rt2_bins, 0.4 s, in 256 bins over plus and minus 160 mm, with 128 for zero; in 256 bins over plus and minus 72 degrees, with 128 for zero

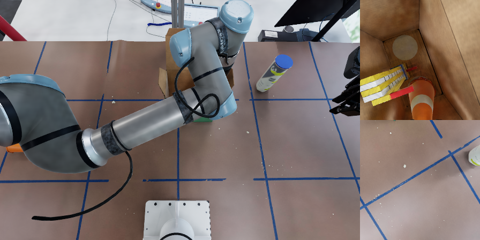R 409 -508 320, 0 0 -100, 86 -52 0, 41. L 536 -142 219, 1 0 -100, 93 -37 0, 31. Camera 188 -8 796, 35 -1 -94, -2 -100 1

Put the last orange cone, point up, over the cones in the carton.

0 128 128 128 128 128 128 139 128 131 174 129 127 129 154
